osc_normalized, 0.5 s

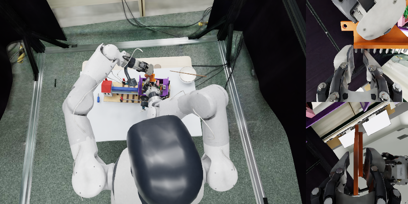R 494 6 228, 92 15 -35, 4 88 48, 28. L 525 -5 282, -18 -83 -52, 36 44 -82, 17. Camera 9 16 1235, 33 -2 -94, -5 -100 0

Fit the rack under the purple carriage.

[0.017, -0.002, -0.002, 0.001, 0.000, 0.000, 0.61, 0.000, 0.000, 0.000, -0.003, 0.001, -0.001, 1.00]
